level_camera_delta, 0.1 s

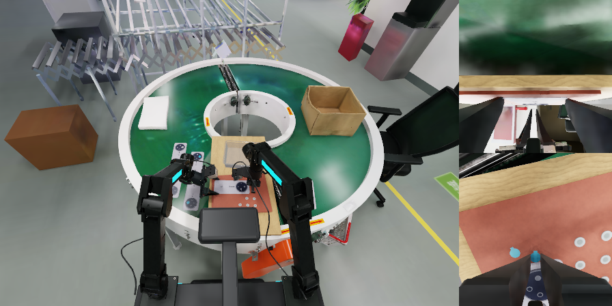R 132 839 512, 1 100 -2, -18 -1 -98, 11. L -40 854 514, 82 57 1, -1 0 100, 74. Camera 922, 2 76 64, 100 -2 0

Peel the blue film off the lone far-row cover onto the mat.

R511497502502506500489 L500500500500500500485
